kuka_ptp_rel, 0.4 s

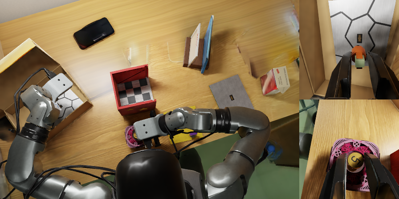R joints -56 -49 60 -35 46 38 27, 162 37 73, -12 77 -62, 99 16 1, 19. L joints -74 75 -62 1 -9 62 -71, 293 276 78, 10 4 -99, -79 -60 -10, 17. Camera 97 10 942, 19 -3 -98, -15 -99 0

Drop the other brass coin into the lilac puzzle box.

R: PTP_REL {A1 0.14, A2 0.04, A3 0.23, A4 0.22, A5 -0.29, A6 -0.29, A7 0.03}
R: GRIP(0.0)
L: GRIP(0.0)
